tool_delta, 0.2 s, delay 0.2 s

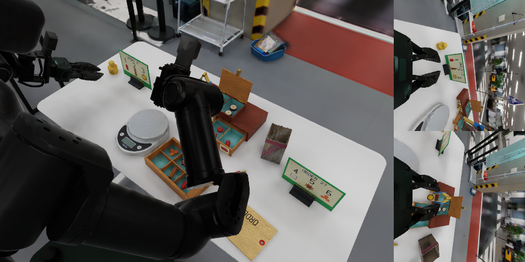R 20 614 694, 38 64 67, 88 -1 -48, 38. L -378 700 887, 75 47 47, 54 0 -84, 29. Camera 805, 0 76 65, 100 0 0

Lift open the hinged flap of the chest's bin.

R422478431517500486486 L500500500500500500501
